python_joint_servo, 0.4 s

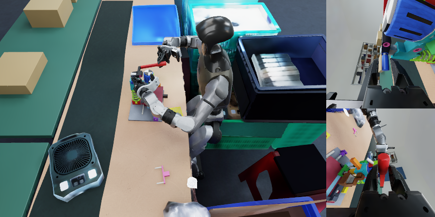R joints -11 -61 -3 -13 7 -49 35, 236 -85 244, 33 94 -5, 25 -3 97, 20. L joints -55 47 -37 7 13 -24 -23, 358 -11 216, 46 -88 -14, -24 3 -97, 25. Camera 260 737 948, -3 -61 -79, -100 5 0
right.servo_j([-0.193, -1.057, -0.045, -0.233, 0.120, -0.858, 0.610])
right.gripper.move(0.020)
left.servo_j([-0.967, 0.822, -0.638, 0.114, 0.232, -0.422, -0.400])
left.gripper.move(0.025)

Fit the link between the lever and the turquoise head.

right.gripper.move(0.000)
left.servo_j([-0.937, 0.863, -0.616, 0.083, 0.201, -0.438, -0.408])
left.gripper.move(0.026)
